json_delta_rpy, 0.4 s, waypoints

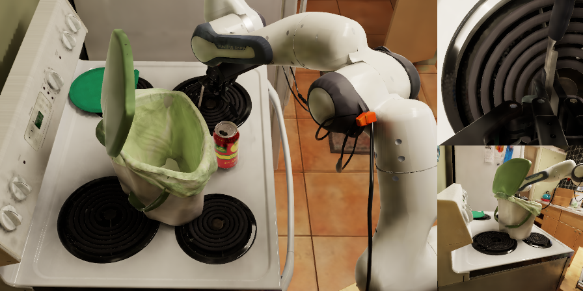R 714 62 29, -2 3 -100, -14 99 3, 9. Camera -252 527 1054, 59 -28 -76, -43 -90 0

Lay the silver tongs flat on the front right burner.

{"arm": {"position": {"x": 11.3, "y": -0.1, "z": -11.4}, "rotation": {"roll": -1.4, "pitch": -1.5, "yaw": 0.4}, "grip": 0.00}}
